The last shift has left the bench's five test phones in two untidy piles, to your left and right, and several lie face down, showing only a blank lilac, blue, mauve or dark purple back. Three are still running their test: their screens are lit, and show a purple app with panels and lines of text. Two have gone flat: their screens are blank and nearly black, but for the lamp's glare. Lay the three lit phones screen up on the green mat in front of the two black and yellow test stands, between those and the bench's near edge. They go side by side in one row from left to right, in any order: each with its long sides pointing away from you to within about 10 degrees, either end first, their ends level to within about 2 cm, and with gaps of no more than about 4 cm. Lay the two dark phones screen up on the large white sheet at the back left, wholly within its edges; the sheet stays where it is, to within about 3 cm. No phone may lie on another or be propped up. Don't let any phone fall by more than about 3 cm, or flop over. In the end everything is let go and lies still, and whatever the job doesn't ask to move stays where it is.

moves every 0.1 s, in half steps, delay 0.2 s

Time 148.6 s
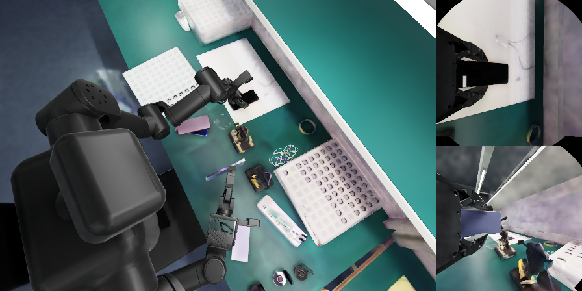C572 R517686288518501598501600499074e440669183 L540732389551582525545499411072e444669326

R495496504
R495496504 L501502496500500500514
R496496502 L501502498500500500511
R496498502 L501502498500500500508
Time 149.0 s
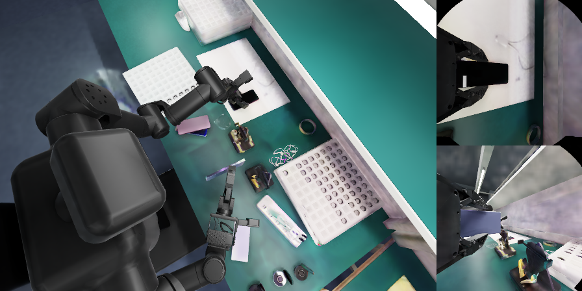C572 R517686289518501598501600499074e441669182 L540732389551582525545499411073e444669327

hold
hold
hold
hold
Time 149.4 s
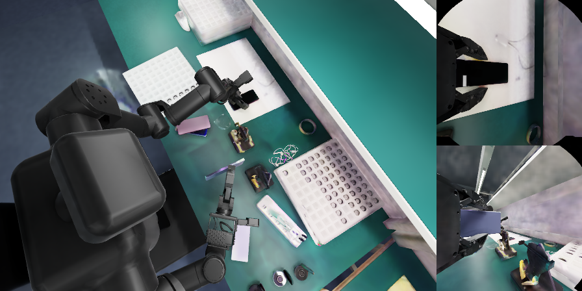C572 R516685289518501598501600499074e441669181 L540732389552582525545499411082e444669327

L497494500
L496486499
Re518496466 L491468496500500497500
Re524494455 L486456492499502494500
R496504499 L468444483492502487506e442516507
L449440474487500480506e425520504
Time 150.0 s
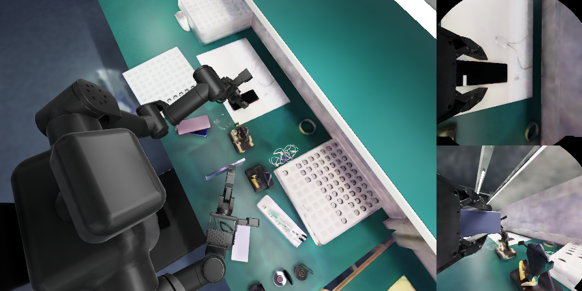C572 R517685289518501598501600499074e442668179 L539728388553581525545498411082e441670327

R504500498e526492459 L421442466482500477509
R504500498e534488448 L407446448473502472506
R494504501 L398452439469504472505
L396454435468504473500
